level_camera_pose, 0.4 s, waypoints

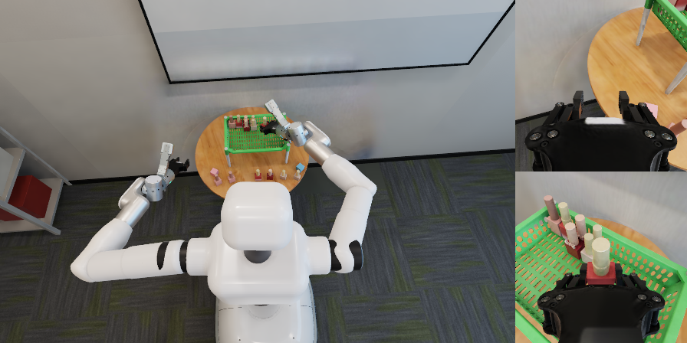R 14 1137 862, -49 59 64, 79 -2 62, 31. L -359 1155 684, 19 56 81, 97 0 -22, 38. Camera 1340, -2 88 48, 100 2 0
R504784466451559564579498562031 L410789421519556581597500478038

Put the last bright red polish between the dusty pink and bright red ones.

R483786430473559576594500534000 L410789421518556581598500478037
